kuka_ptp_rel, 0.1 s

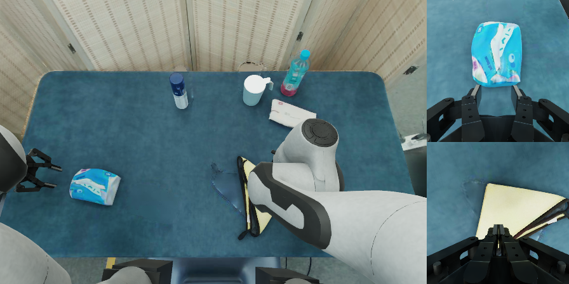R joints 2 -9 13 -162 11 151 72, 349 -162 111, -5 5 -100, -93 37 6, 1. L joints 14 28 38 -125 -37 108 126, 318 533 78, -3 -58 -81, -100 6 0, 43. Camera 155 13 886, 36 2 -93, 6 -100 0

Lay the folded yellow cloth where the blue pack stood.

R: PTP_REL {A1 0.15, A2 -0.11, A3 0.58, A4 -0.10, A5 -0.68, A6 0.31, A7 0.81}
R: GRIP(0.0)
